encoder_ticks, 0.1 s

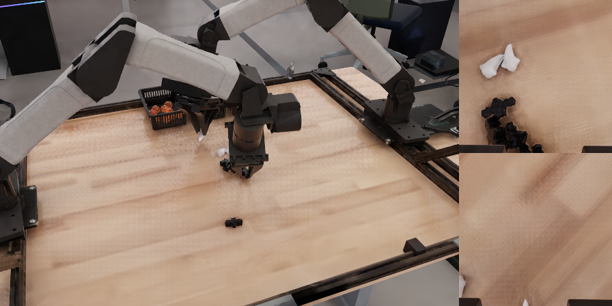R joints -14 138 113 -53 -21 -59, 143 10 30, -27 29 -92, 75 67 -1, 15. L joints -18 143 118 -61 -33 -83, -49 -28 19, 52 -16 -84, -30 -95 0, 14. Camera -727 264 595, 77 -29 -57, -35 -94 0
1891,3623,3332,1445,1813,1372,15,1848,3678,3388,1354,1676,1098,14

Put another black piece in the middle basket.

1853,3529,3361,1342,1791,1370,0,1855,3629,3451,1269,1676,1122,0
